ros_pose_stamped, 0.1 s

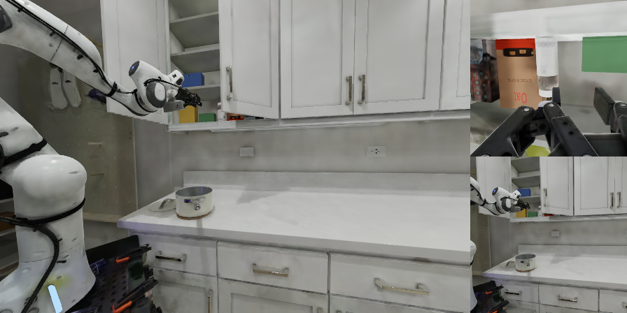R 517 223 610, 91 39 -16, -39 92 2, 37. Camera 153 -599 350, 61 79 -5, 79 -61 -2
pose: {position: {x: 0.5166, y: 0.2231, z: 0.6099}, orientation: {x: -0.148, y: 0.748, z: 0.136, w: 0.632}}
gripper: {position: 0.0371}

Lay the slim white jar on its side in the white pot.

pose: {position: {x: 0.5480, y: 0.2153, z: 0.6161}, orientation: {x: -0.145, y: 0.731, z: 0.126, w: 0.654}}
gripper: {position: 0.0368}
